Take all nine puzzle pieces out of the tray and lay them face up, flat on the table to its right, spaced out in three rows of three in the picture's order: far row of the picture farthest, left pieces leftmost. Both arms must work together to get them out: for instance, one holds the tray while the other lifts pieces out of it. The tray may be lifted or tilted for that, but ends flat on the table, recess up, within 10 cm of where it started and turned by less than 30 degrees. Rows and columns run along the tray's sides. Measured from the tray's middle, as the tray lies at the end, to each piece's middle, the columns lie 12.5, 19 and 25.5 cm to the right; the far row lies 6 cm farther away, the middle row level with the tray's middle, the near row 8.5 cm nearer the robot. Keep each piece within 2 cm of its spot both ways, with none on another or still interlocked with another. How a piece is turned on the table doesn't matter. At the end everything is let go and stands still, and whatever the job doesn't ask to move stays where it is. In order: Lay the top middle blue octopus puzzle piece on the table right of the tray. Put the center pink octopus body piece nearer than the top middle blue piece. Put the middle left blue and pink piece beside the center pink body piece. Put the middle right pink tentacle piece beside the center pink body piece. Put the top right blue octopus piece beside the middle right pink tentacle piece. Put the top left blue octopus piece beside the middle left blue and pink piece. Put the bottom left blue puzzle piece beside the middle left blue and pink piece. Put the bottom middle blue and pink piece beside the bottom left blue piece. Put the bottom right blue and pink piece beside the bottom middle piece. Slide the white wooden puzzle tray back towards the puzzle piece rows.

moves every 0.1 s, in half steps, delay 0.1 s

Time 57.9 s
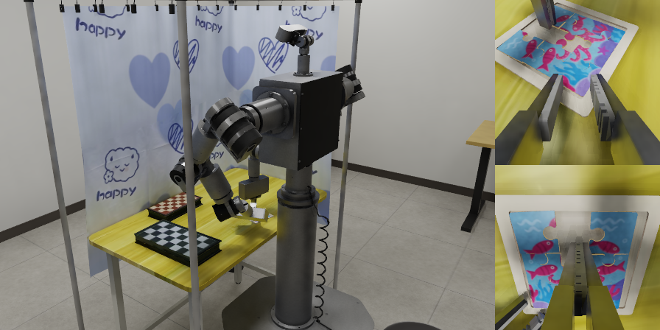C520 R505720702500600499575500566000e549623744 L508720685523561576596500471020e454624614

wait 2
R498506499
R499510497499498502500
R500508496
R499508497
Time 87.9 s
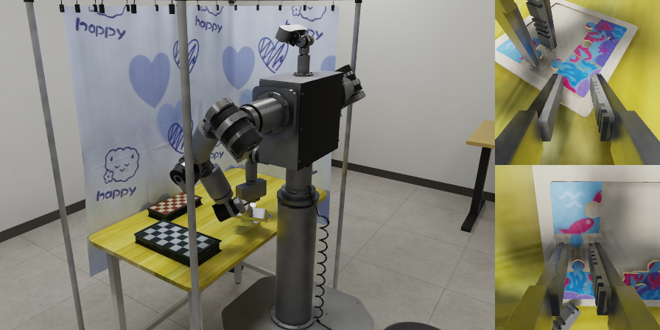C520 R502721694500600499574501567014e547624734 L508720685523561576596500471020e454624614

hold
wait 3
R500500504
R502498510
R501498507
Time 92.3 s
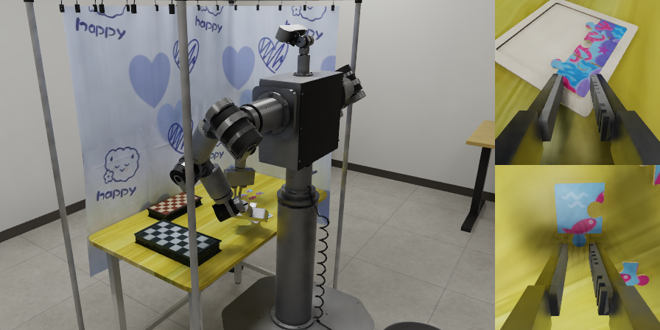C520 R485721736491600501592508539015e552626745 L508720685523561576596500471020e454624614

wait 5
R502498479498496499500e497498496
R507492422498484499500e491496486
R525490366499472497500e486492475
R555492339501464494500e482490466
R582498347503464490500e483490464
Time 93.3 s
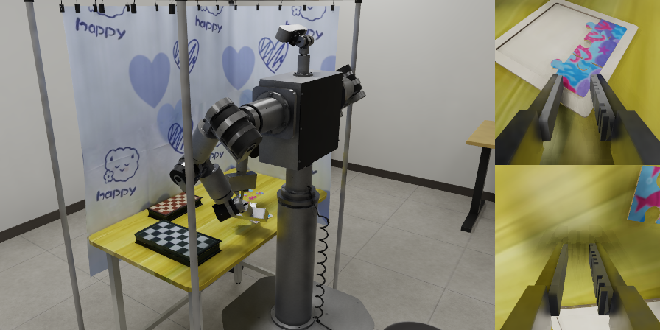C520 R492719710494600498583506555015e550625741 L508720685523561576596500471020e454624614

R589504382502470488500e486492466
R564506434503480490500e491496477
R524502476502492496500e496498491
R503500495
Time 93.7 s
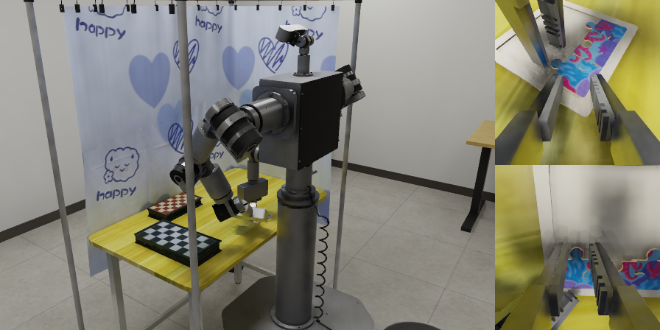C520 R504720693500600499574501568015e548624736 L508720685523561576596500471020e454624614

hold
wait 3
R500504500
R500506500
R500504500
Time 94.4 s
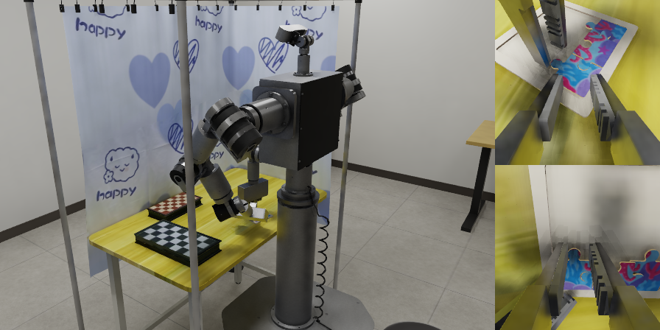C520 R504720693500600500574500568015e548624736 L508720685523561576596500471020e454624614

R500504500
hold
hold
hold
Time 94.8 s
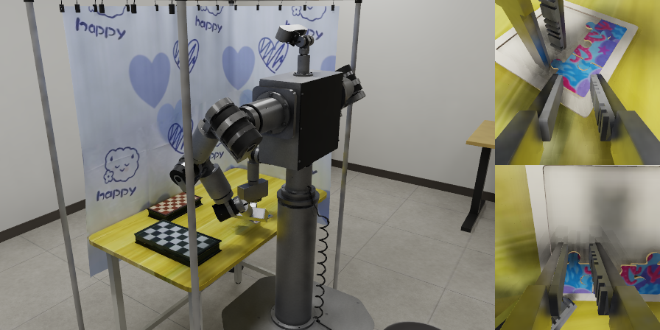C520 R504721693500600500574500567015e548624735 L508720685523561576596500471020e454624614

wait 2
R499504497
R497506496
R499504497
R499504497
R498506499
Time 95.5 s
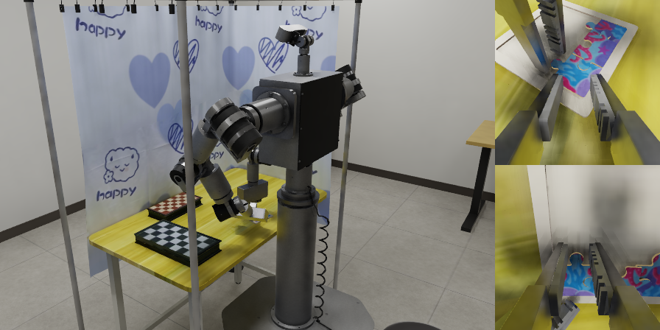C520 R504722693500600500574500567015e548625734 L508720685523561576596500471020e454624614

R500504500
hold
R501500498499498502492
R501500498499498502492
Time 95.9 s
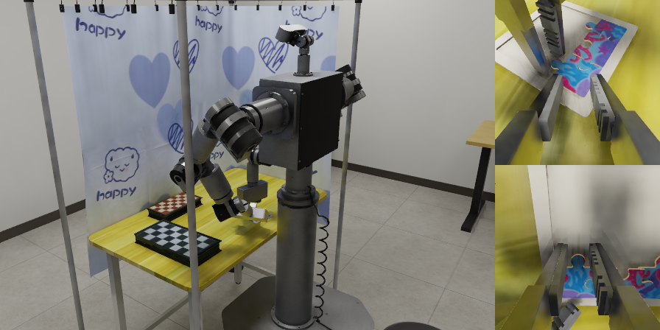C520 R504722692500600500574500567012e548625734 L508720685523561576596500471020e454624614

hold
hold
hold
R500496504
R499492506
